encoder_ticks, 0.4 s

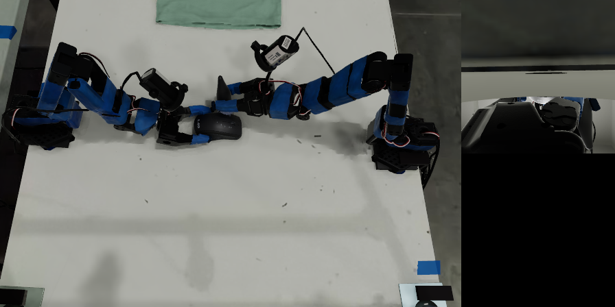R joints 15 22 37 -40 76, 57 2 53, 18 93 -32, 92 -28 -28, 35. L joints 1 33 50 -63 92, -1 35 20, -3 -95 -32, 100 -4 2, 49. Camera -276 -16 657, 34 0 -94, 7 -100 3
2217,2296,2468,1595,2908,35,2062,2424,2614,1330,3091,49

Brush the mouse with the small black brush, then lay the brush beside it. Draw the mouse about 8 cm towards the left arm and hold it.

2235,2356,2462,1558,2894,19,2055,2407,2616,1352,3088,34
